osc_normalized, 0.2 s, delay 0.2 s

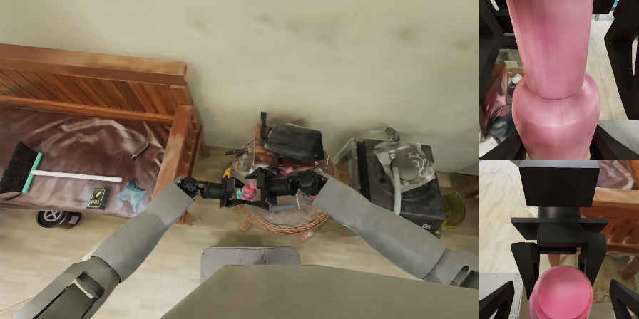R 353 29 335, 2 87 -50, 100 -3 0, 84. L 351 30 286, -3 -95 -31, -100 3 1, 50. Base. Head 0 68. Camera 159 60 1115, 37 0 -93, 0 -100 0

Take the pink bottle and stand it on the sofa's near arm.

[0.000, 0.000, 0.000, 0.000, 0.000, 0.000, -0.90, 0.000, 0.000, 0.000, 0.000, 0.000, 0.000, 0.17, 0.000, 0.000, 0.000, 0.000, 0.000]
